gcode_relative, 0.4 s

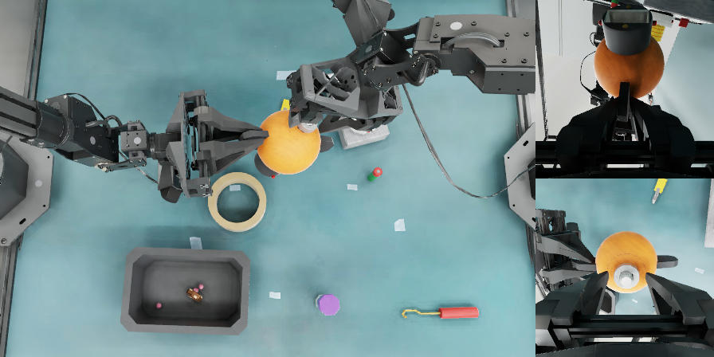R 59 -37 167, -8 48 -88, 4 -88 -48, 46. L 40 46 144, 8 -100 -1, 97 8 -22, 10. Camera -151 35 781, 20 -2 -98, 0 -100 2

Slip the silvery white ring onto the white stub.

T1 G91 G1 X13.0 Y-12.6 Z26.9 A-0.3 B0.4 C-0.4 S46.1
T2 G91 G1 X0.0 Y0.0 Z0.0 A0.0 B0.0 C0.0 S0.0
